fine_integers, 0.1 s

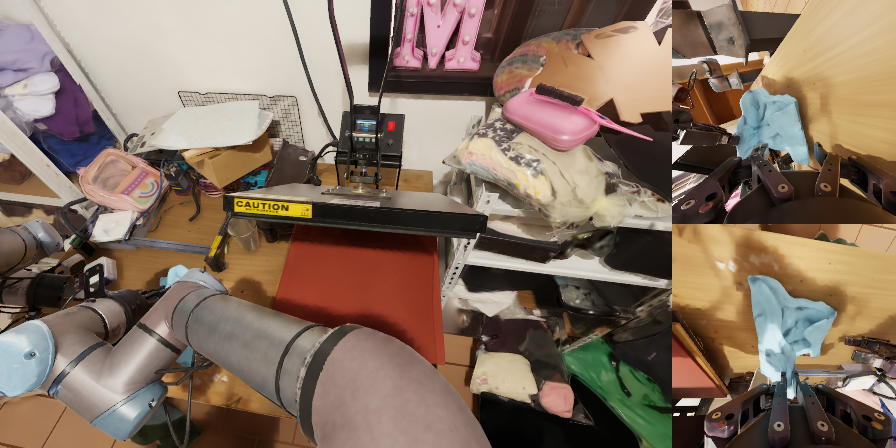R 336 422 150, 66 8 -75, -6 100 5, 13. L 351 579 64, 15 -91 -39, 30 42 -86, 74. Camera 73 1 752, 61 11 -78, 11 -99 -5
33637,42187,14993,-463,24176,880,1319,35086,57873,6370,2533,23818,-15316,7374

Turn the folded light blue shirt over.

33469,42312,15495,-567,23979,1223,19,35683,57536,6171,2577,23826,-15324,7406
